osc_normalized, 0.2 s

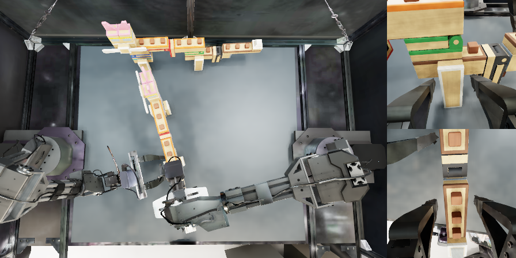R -129 20 112, 0 1 -100, 26 -97 -1, 48. L -35 79 65, 27 -95 -18, -96 -27 -1, 48. Camera 0 0 850, 11 -2 -99, 0 -100 2

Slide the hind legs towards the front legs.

[-0.002, -0.003, 0.071, 0.004, 0.009, 0.007, -0.82, 0.000, 0.000, 0.000, 0.000, 0.000, 0.000, -0.83]
